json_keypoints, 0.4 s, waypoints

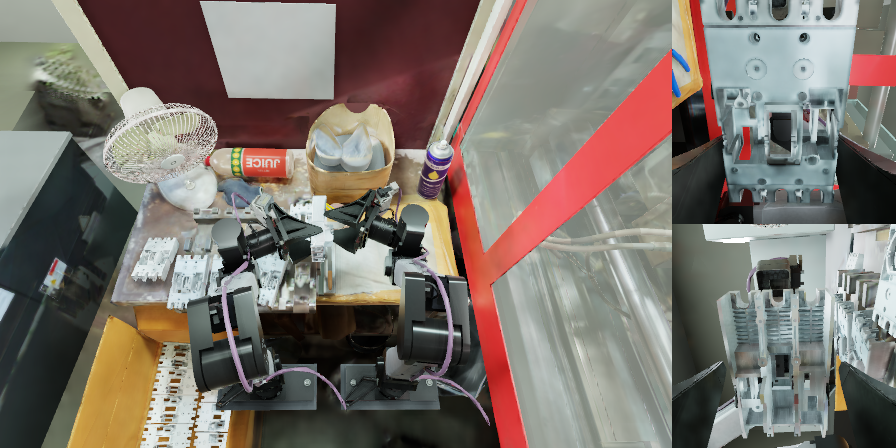R 318 3 206, 43 90 -2, -6 0 -100, 86. L 281 35 208, 42 -91 0, 3 1 100, 73. Camera -81 9 921, 49 -2 -87, 0 -100 2
{"right": {"points": [265.8, -105.4, 209.0, 321.0, 2.6, 259.0, 314.2, 3.0, 153.2]}, "left": {"points": [230.5, 143.8, 208.9, 282.5, 35.4, 254.8, 280.1, 34.8, 161.9]}}

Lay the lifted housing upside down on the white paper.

{"right": {"points": [266.1, -91.6, 210.5, 323.6, 14.9, 261.5, 319.7, 14.5, 154.7]}, "left": {"points": [230.0, 144.0, 209.7, 281.9, 35.6, 234.4, 280.7, 35.4, 183.1]}}
